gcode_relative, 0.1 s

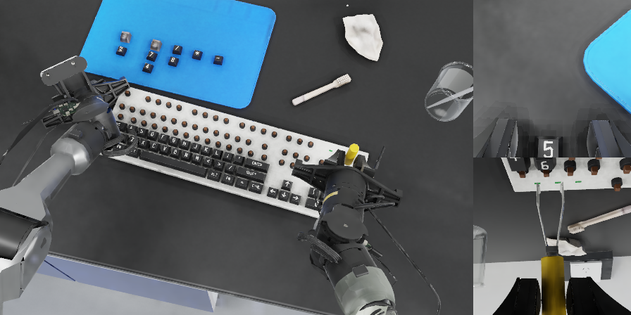R 477 -141 124, 79 -7 -61, 9 100 0, 13. L 551 353 16, 55 49 -68, 66 -75 -1, 38. Camera 114 -38 990, 36 8 -93, 21 -98 0

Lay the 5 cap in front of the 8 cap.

T1 G91 G1 X0.0 Y0.0 Z0.0 A0.0 B0.0 C0.0 S0.0
T2 G91 G1 X0.6 Y0.0 Z-0.1 A-0.1 B0.0 C-0.2 S0.0
